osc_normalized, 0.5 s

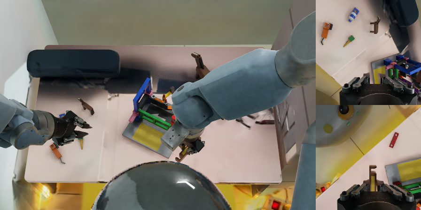R 370 -114 127, -1 0 -100, 76 66 -1, 16. L 447 155 174, 25 -44 -86, 64 -59 48, 20. Camera 5 8 1215, 43 -5 -90, -11 -99 0

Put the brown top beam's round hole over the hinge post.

[0.335, -0.021, 0.348, 0.003, 0.001, 0.420, 1.00, 0.000, 0.000, 0.000, 0.000, 0.000, 0.000, 0.58]
